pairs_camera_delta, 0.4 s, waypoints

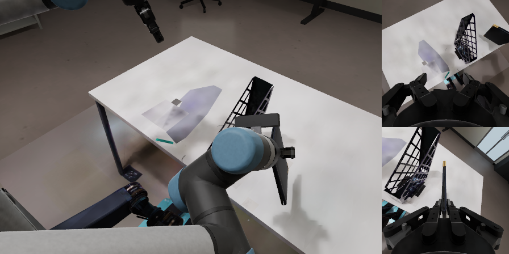R 209 69 668, 48 11 87, 88 -7 -48, 12. L -100 -275 750, 35 55 75, 32 69 -65, 85. Camera 815, 0 -69 -73

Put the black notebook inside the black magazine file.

R: position x=+0 y=-3 z=-3 rotation rx=-25.7 ry=-5.8 rz=-46.7 grip=-12 | L: rotation rx=+0.0 ry=+0.1 rz=+0.0 grip=-1
